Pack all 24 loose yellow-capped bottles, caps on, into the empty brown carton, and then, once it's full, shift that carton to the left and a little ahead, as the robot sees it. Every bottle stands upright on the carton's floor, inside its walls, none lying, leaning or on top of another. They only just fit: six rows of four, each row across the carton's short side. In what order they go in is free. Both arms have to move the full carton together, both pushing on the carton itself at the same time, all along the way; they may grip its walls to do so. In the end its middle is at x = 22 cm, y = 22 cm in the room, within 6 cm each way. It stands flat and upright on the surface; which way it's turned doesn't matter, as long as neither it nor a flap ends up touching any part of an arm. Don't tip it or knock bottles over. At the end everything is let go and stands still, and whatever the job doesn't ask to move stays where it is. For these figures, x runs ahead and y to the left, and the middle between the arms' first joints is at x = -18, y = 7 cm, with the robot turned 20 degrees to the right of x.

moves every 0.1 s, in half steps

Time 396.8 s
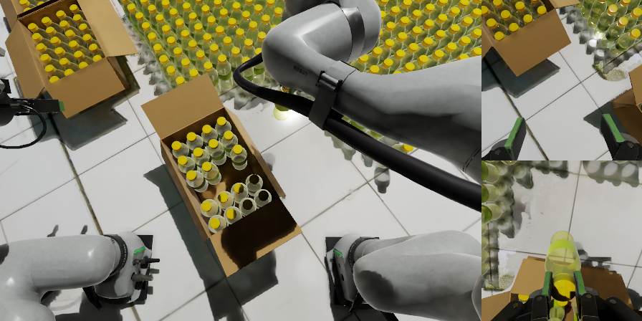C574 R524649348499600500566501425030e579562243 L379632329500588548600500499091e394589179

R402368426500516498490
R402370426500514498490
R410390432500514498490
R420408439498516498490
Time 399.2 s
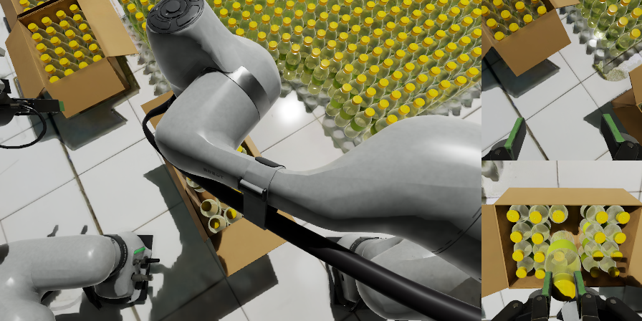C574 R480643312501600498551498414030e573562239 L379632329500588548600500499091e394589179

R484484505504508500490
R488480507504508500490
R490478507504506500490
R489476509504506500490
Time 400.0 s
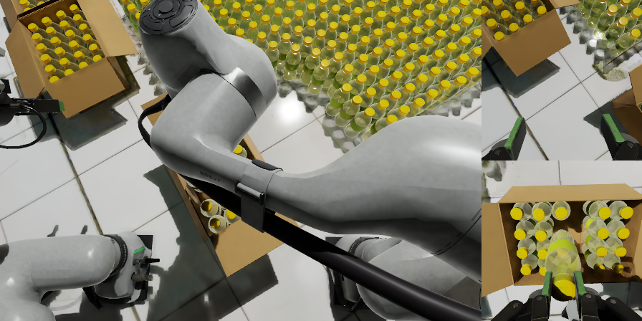C574 R478641312500600500548500413030e573562240 L379632329500588548600500499091e394589179

R502494504
R504500500
R504504498
R504504496
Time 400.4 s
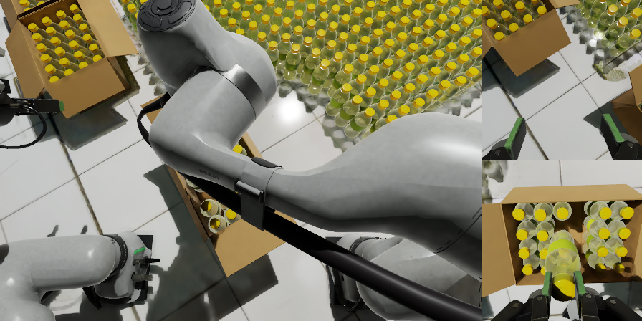C574 R478640313500600500548500412030e573562240 L379632329500588548600500499091e394589179

R504502496
R502498498
hold
hold
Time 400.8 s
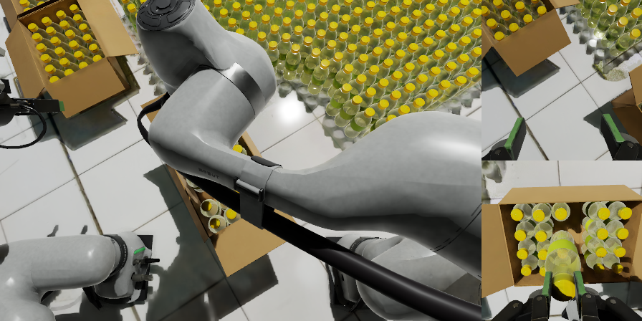C574 R478640313500600499548499412030e573562241 L379632329500588548600500499091e394589179

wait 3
R504514502
R506528504
R506550502
R504568502
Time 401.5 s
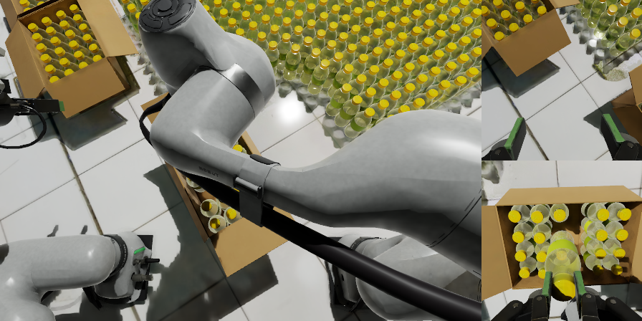C574 R479643312501600498548498412030e572562241 L379632329500588548600500499091e394589179

R500586504
R498598504
R498604504504500504490
R500606502506500504490
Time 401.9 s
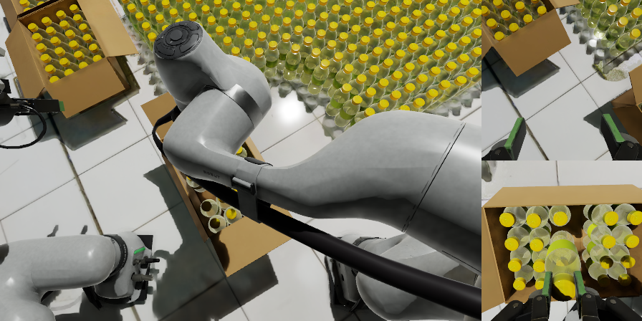C574 R478656313502600498549497413030e571563244 L379632329500588548600500499091e394589179

R500606500506502504490
R502604500506502502490
R500602498
R500600498
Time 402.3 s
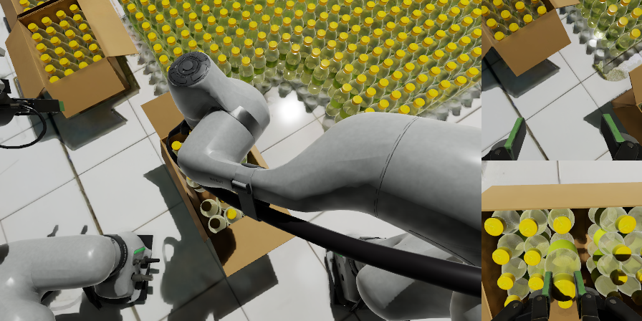C574 R479671313502600498548498413030e569564248 L379632329500588548600500499091e394589179

R500574500
R500566500
R500558500
R500552500504500504490
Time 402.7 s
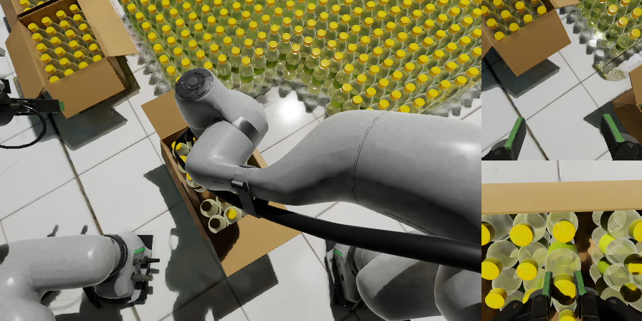C574 R479681313502600498548497413030e566565252 L379632329500588548600500499091e394589179

R500548498
R500542500504500504490
R500538500504502504490
R500530500506502504490
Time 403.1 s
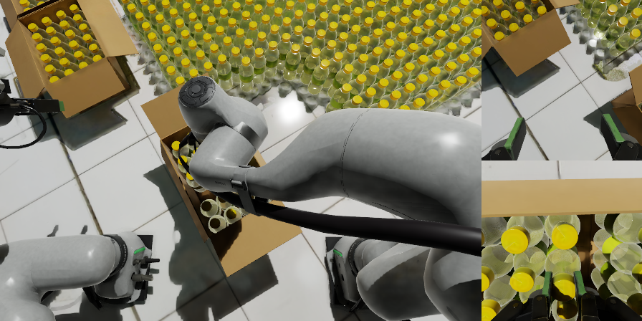C574 R479686313502600498549497413030e565566255 L379632329500588548600500499091e394589179

R500526500506502504490
R500524500506502504490
R500524500506502504490
R500522500504500504490
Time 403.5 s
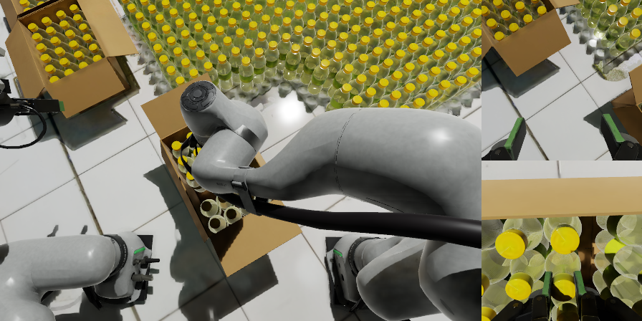C574 R479689313502600498548497413030e564566256 L379632329500588548600500499091e394589179

R500520500504500504490
R500514502504500504490
R500510502506502504490
R500506502506502504490
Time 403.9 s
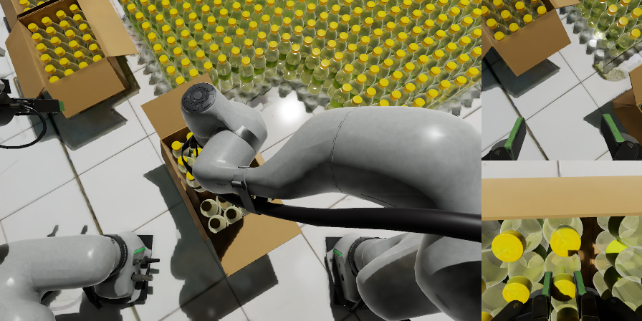C574 R478691313502600498548497413030e564567257 L379632329500588548600500499091e394589179

R502506502506502504490
R502506502506500504490
R502506502506500504490
R502506500504500504490
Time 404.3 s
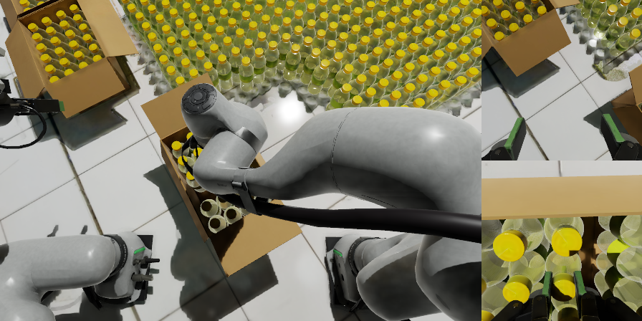C574 R478691313501600498548498413030e564567257 L379632329500588548600500499091e394589179

R502506500
R502506500
R502506500
R502506500
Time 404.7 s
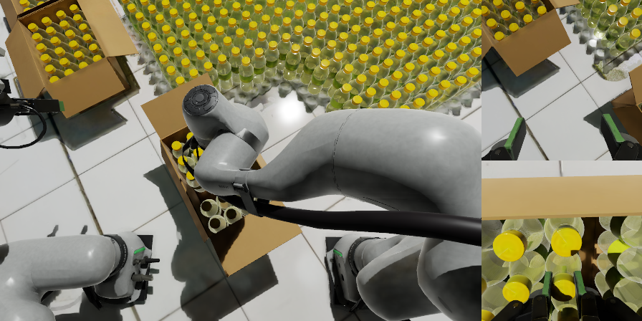C574 R478691313501600499548499413030e564566256 L379632329500588548600500499091e394589179

R502506500
R502506500
R502506500502502502514
R502506500502502502508
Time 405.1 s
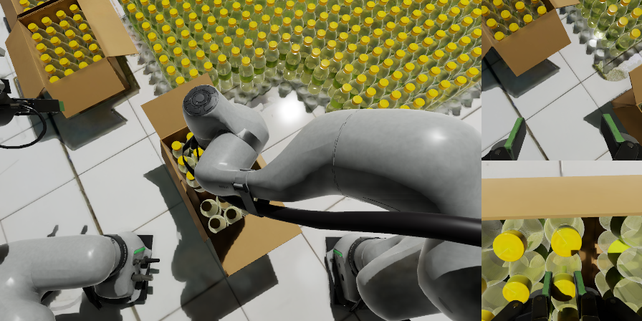C574 R478691313500600500548499412033e564566256 L379632329500588548600500499091e394589179

R502506500502500502508
R504506498
R506504496
R506502498
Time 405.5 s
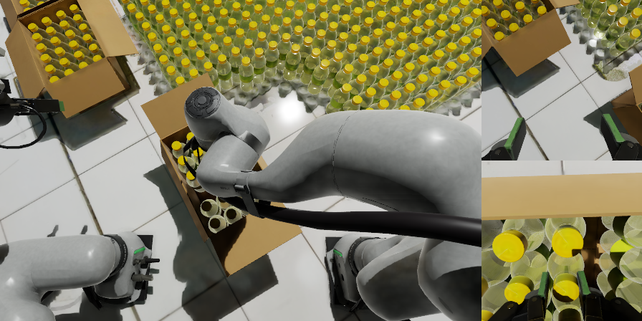C574 R478692313499600500548501412037e564566256 L379632329500588548600500499091e394589179

R506500498
R504498500
R504498500
R504498500
R504498500
R504480500
R502462500
R506430500
R508402499
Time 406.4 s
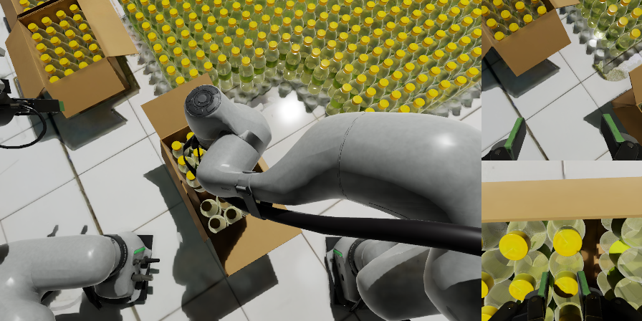C574 R479688314500600502548502412038e566565254 L379632329500588548600500499091e394589179

R526402508496506500500
R541414517494510500500
R562444528494514500522
R576470533492516499522
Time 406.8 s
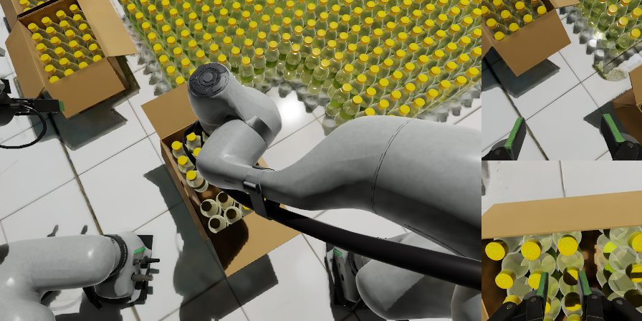C574 R485676318500600503542503409044e570563247 L379632329500588548600500499091e394589179

R582488535492516499520
R586498532492516501511
R584498529492516501500
R582496529494516502500
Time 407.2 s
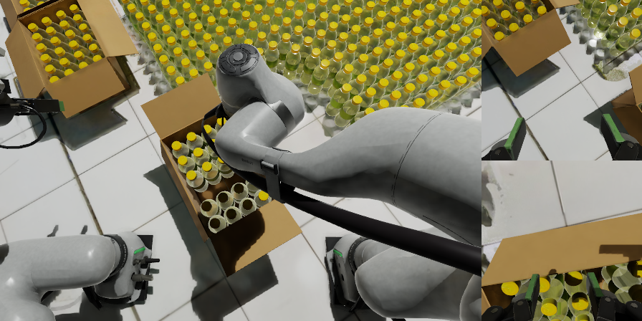C574 R498676326501600502532502405060e573563245 L379632329500588548600500499091e394589179

R580496529494516502500
R580496529494516504500
R580496531494516504500
R580496531496516504500
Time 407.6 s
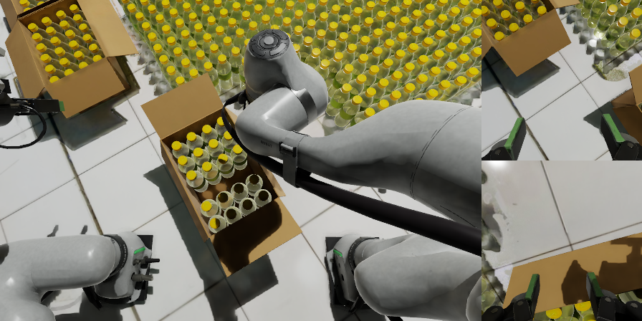C574 R511676333501600502523502403060e576562244 L379632329500588548600500499091e394589179

R578496533496516504500
R576496533496516504500
R576496535496516504500
R576498537496516504500
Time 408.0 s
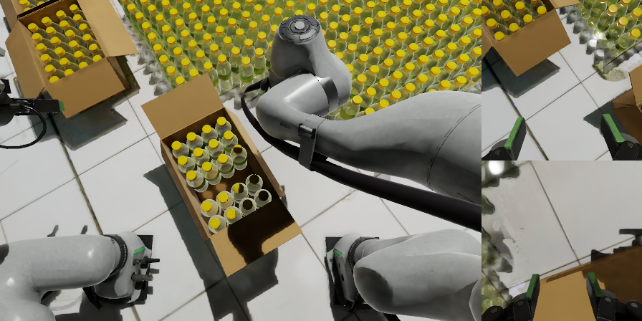C574 R524675340501600502513501401060e578562244 L379632329500588548600500499091e394589179

R576498539496516504500
R576498539496516504500
R576498539496514502500
R576498541498514502500
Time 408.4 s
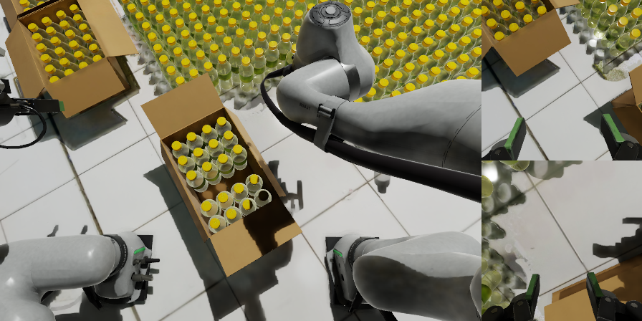C574 R537675346501600501502501400060e579562244 L379632329500588548600500499091e394589179

R575498543498514502500
R577500547498514502500
R577500551498514502500
R577500557498514502500
